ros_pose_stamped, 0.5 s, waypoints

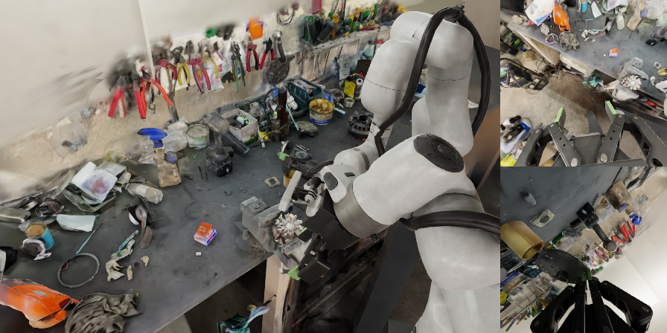R 474 -234 166, 82 -55 -12, 52 67 52, 6. L 346 356 397, 48 -2 -88, -2 -100 2, 87. Camera 324 808 997, 20 -74 -64, -96 -27 1
right_pose: {position: {x: 0.4743, y: -0.2343, z: 0.1655}, orientation: {x: 0.405, y: 0.628, z: -0.013, w: 0.665}}
right_gripper: {position: 0.0062}
left_pose: {position: {x: 0.3464, y: 0.3558, z: 0.3974}, orientation: {x: 0.969, y: -0.008, z: 0.248, w: 0.010}}
left_gripper: {position: 0.0875}

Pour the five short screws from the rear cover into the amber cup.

right_pose: {position: {x: 0.4893, y: -0.2068, z: 0.1473}, orientation: {x: 0.280, y: 0.702, z: -0.114, w: 0.644}}
right_gripper: {position: 0.0000}
left_gripper: {position: 0.0876}
